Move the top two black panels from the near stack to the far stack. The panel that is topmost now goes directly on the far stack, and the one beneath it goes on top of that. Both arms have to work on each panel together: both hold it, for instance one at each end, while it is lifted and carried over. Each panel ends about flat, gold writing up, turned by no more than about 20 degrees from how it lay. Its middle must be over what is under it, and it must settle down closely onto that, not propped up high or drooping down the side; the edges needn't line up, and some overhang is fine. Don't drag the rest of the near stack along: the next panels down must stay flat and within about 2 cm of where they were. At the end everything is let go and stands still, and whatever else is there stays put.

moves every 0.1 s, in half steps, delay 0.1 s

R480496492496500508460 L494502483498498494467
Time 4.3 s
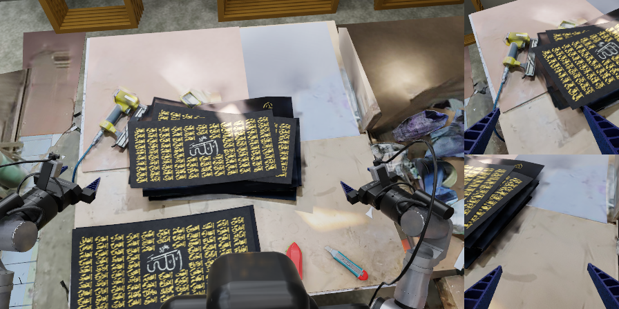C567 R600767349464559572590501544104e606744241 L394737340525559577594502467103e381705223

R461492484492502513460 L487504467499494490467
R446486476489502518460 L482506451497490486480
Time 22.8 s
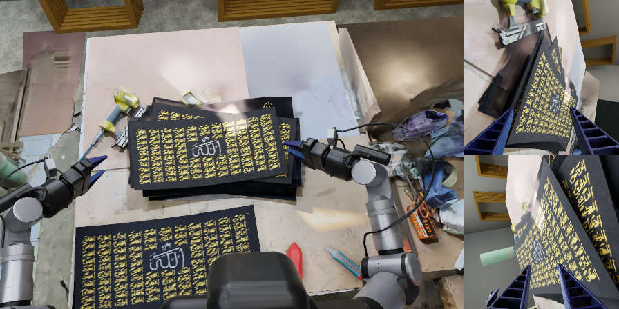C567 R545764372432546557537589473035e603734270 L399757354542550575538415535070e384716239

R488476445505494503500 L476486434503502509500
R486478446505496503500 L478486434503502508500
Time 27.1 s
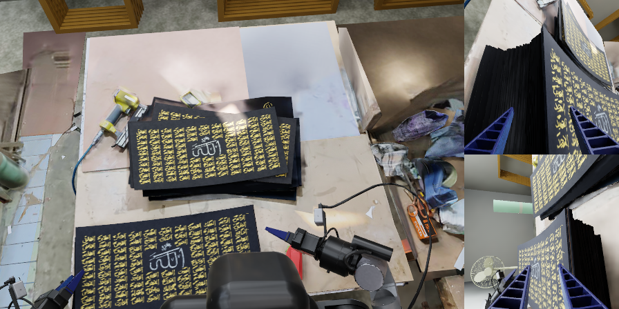C567 R526754302417531548535594500035e604739210 L390766273532547582569429514070e416724177

L505506503
L506508504
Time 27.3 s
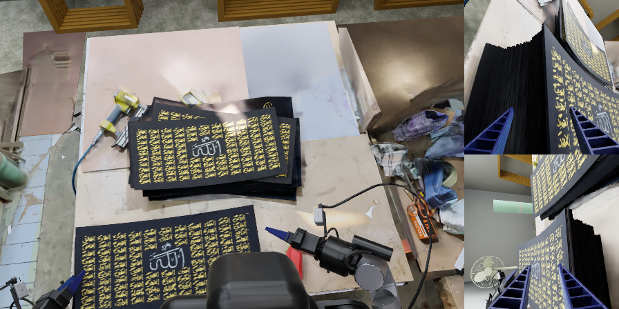C567 R526754302417531548535594500035e604739210 L390767273532547582569429514070e417724177

L503504503
L505504503
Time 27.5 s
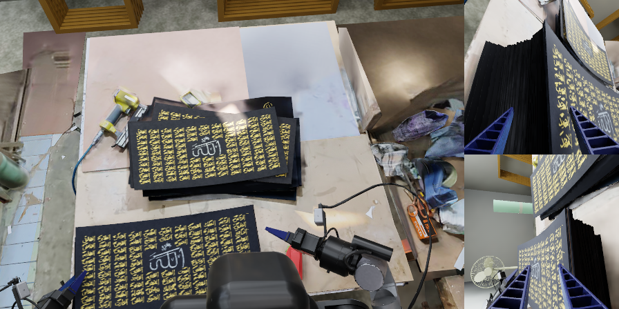C567 R526754302417531548535594500035e604739210 L391768273532547582569429514070e417725177

L507508502
L506506504
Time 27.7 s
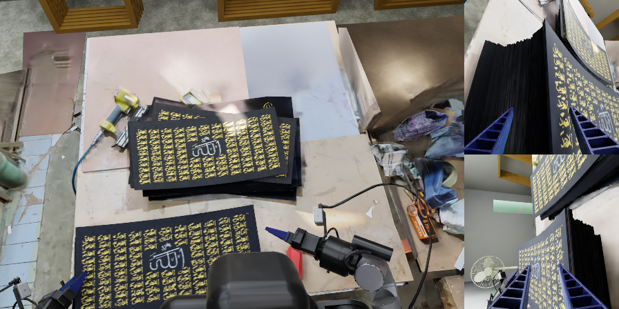C567 R526754302417531548535594500035e604739210 L391769273532547582569429514070e417725177

L501504504
L499506504
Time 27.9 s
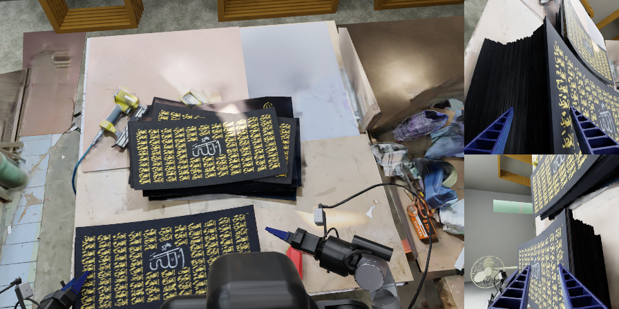C567 R526754302417531548535594500035e604739210 L392770273532547582569429514070e418725177

L499510503
L499510503
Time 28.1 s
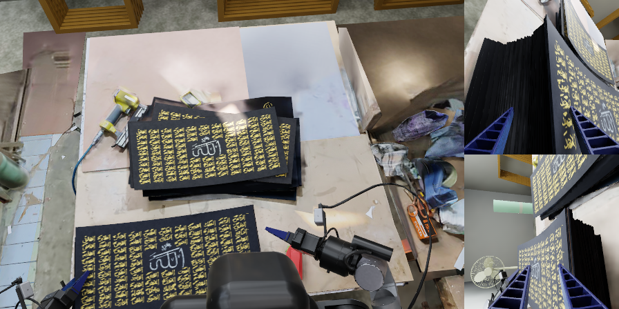C567 R526754302417531548535594500035e604739210 L392770273532547582569429514070e418726178

L499510503
L499510503
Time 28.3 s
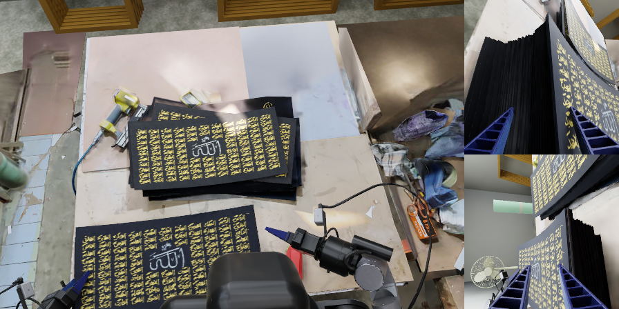C567 R526754302417531548535594500035e604739210 L392771274532547582569429514070e418726178

L500500500
L500500500
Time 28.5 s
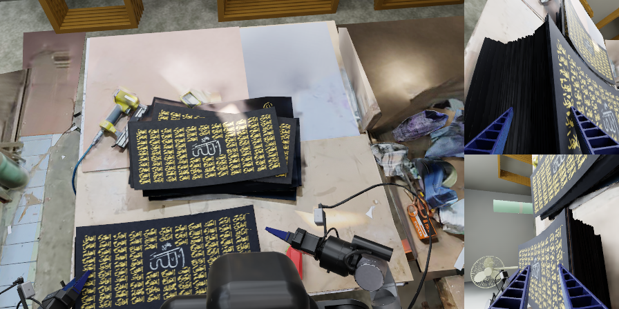C567 R526754302417531548535594500035e604739210 L392771274532546583569429513071e418727178

hold
hold
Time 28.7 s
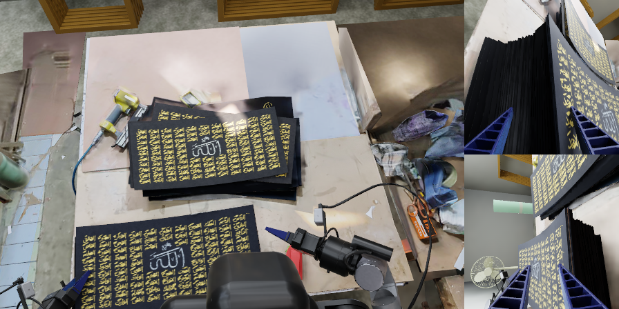C567 R526754302417531548535594500035e604739210 L392771274532547582569429514071e418726178

L496502501
L494504500
L478500497
L460496494
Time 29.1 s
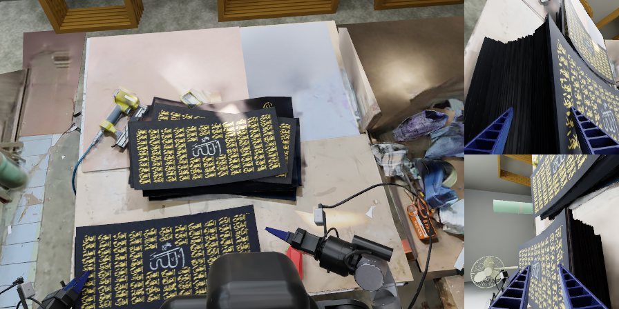C567 R526754302417531548535594500035e604739210 L391771274533546582569428513071e417726179

L452494495
L454496494
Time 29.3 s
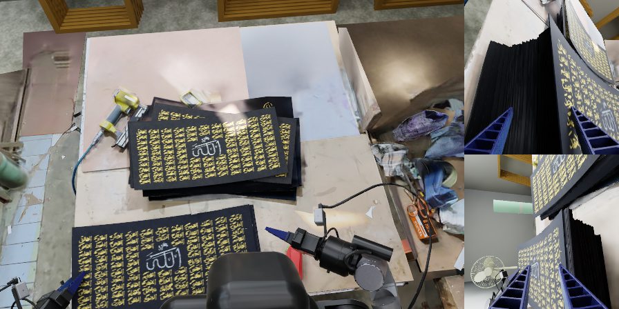C567 R526754302417531548535594500035e604739210 L388771273533546582569428513071e415726180

L469498496
L487494500502498487500
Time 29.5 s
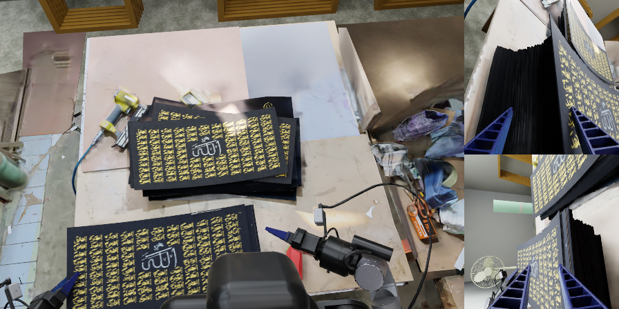C567 R526754302417531548535594500035e604739210 L384770273533546582569428513072e412726181

L499488503505498471500
L504482507504498463500
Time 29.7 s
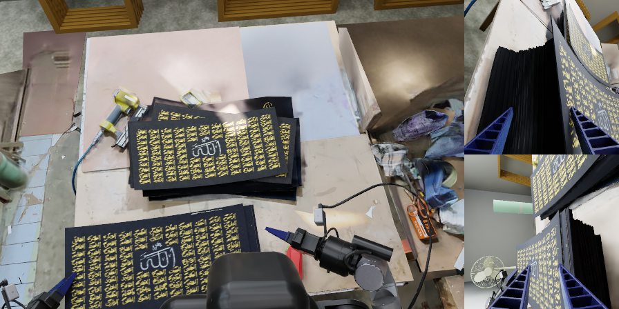C567 R526754302417531548535594500035e604739210 L384769273537541583561422512071e410726183

L504482507504498463500
L504480507505498465500
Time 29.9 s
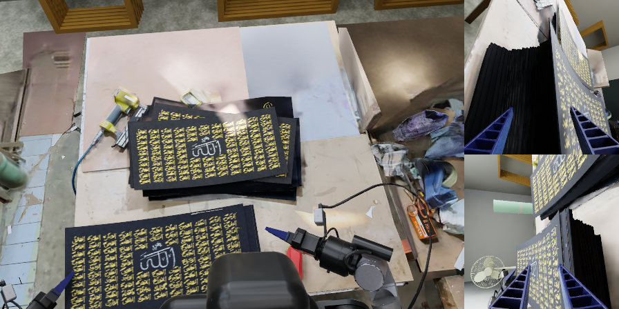C567 R526754302417531548535594500035e604739210 L384767273541537584552415512071e409727185

L504482507505498465500
L504480507505498465500
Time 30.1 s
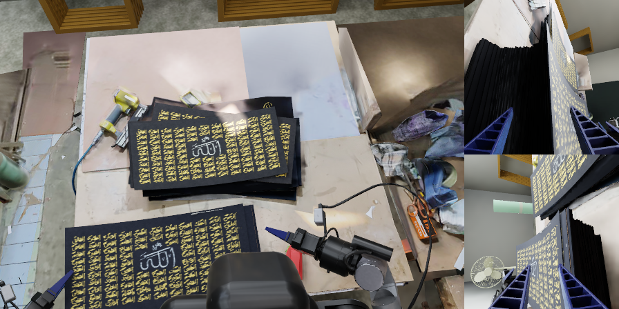C567 R526753302417531548535594500035e604739210 L385765273545528585537408510071e407728188

L504480507505498465500
L501490504504500480500
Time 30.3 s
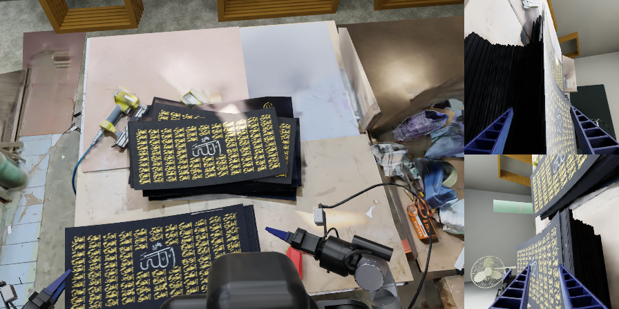C567 R526754302417531548535594500035e604739210 L386763274547522585528404509071e406729189

L497498503
L497498503
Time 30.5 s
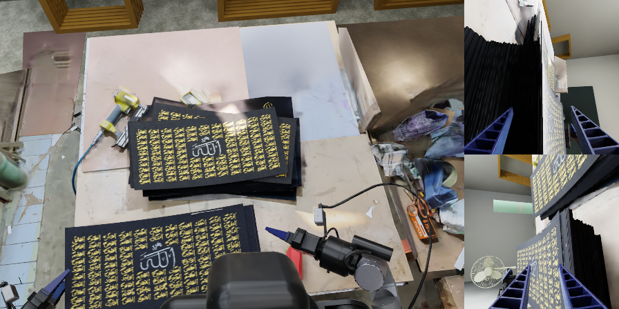C567 R526754302417531548535594500035e604739210 L386763274548519586522403509071e405730191

L499496503
L501496502
